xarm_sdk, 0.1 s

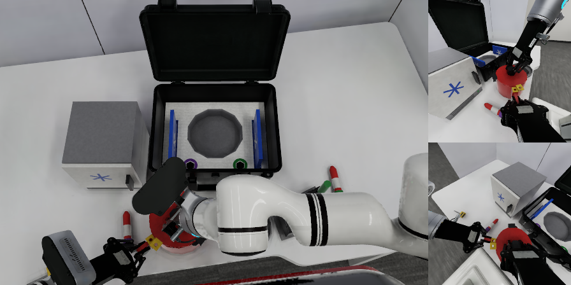R 293 79 102, 28 29 -91, 71 -70 -1, 28. L 243 156 59, 41 -65 -64, -85 -53 0, 8. Camera 107 26 827, 42 -5 -91, -11 -99 0
right.set_servo_cartesian([292.9, 79.4, 102.3, -179.4, -23.9, 45.0])
right.set_gripper_position(385)
left.set_servo_cartesian([243.2, 155.7, 58.6, -180.0, -50.3, -58.3])
left.set_gripper_position(110)

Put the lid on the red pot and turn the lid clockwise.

right.set_servo_cartesian([292.0, 79.6, 102.3, -180.2, -23.9, 37.8])
right.set_gripper_position(1)
left.set_servo_cartesian([243.1, 155.7, 58.6, -180.0, -50.3, -58.3])
left.set_gripper_position(0)
